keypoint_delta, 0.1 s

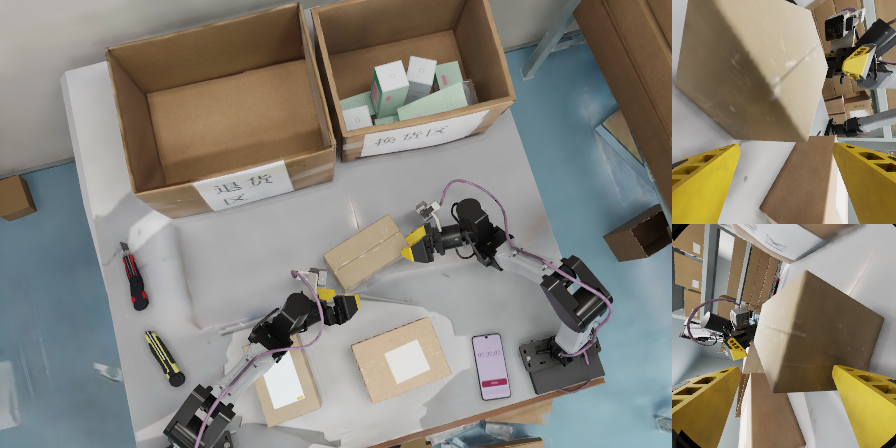R 176 1447 226, -94 29 -17, 19 88 44, 94. L 15 1457 104, 77 48 42, 59 -78 -19, 94. Camera 1568, 0 98 19, 100 0 0

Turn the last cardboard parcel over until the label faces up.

R503503503498504505504504503 L500505499499502504497501501
